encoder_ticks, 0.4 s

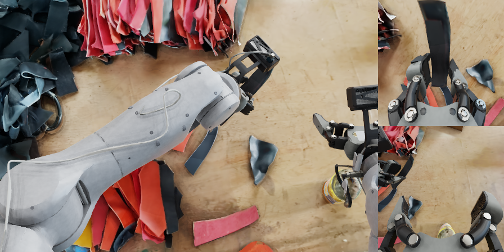R joints -88 -80 92 -125 -76 -3 63, 462 -237 205, 81 14 -57, 16 -99 -2, 121. L joints 21 -85 -10 -56 28 3 -47, 534 -55 80, 34 -36 -87, -73 -68 -1, 31. Camera 191 50 1025, 27 1 -96, 4 -100 0
1042,1136,3100,621,1178,2009,2764,121,2292,1086,1935,1406,2371,2081,1509,31

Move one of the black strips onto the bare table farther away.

1042,1136,3100,621,1178,2009,2764,121,2310,997,1937,1520,2386,2079,1579,29
